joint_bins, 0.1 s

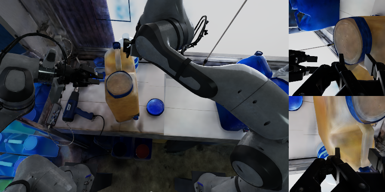R joints 16 14 25 -78 5 109 33, 525 80 473, 11 34 -93, -11 94 33, 58. L joints -29 -44 24 -146 -42 123 -4, 401 223 459, 23 -81 -55, -11 54 -84, 44. Camera 57 7 1034, 44 2 -90, 6 -100 1

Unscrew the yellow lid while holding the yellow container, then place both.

130 133 129 135 126 126 127 167 128 129 128 129 128 128 128 125
